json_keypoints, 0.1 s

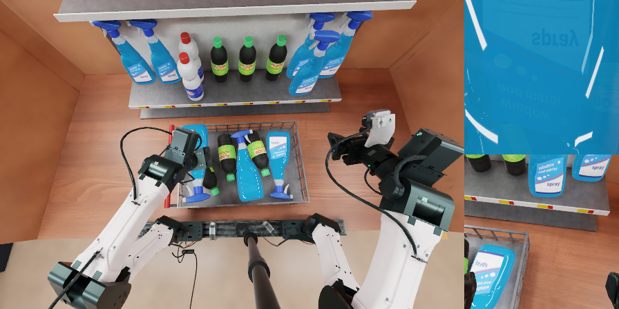R 269 -292 314, 81 12 -58, 14 -99 0, 92. L 257 157 159, 41 -11 -91, 10 -98 16, 82. Camera 64 27 792, 30 1 -95, -2 -100 -1
{"right": {"points": [171.9, -305.7, 383.6, 260.6, -236.2, 313.9, 276.7, -347.4, 314.1]}, "left": {"points": [208.1, 169.6, 267.3, 262.0, 106.8, 166.5, 252.2, 207.0, 150.5]}}

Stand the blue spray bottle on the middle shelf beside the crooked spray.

{"right": {"points": [171.9, -305.7, 383.6, 260.5, -236.0, 313.8, 276.7, -347.7, 314.0]}, "left": {"points": [208.6, 169.6, 270.8, 262.1, 127.4, 167.4, 256.2, 187.7, 157.9]}}
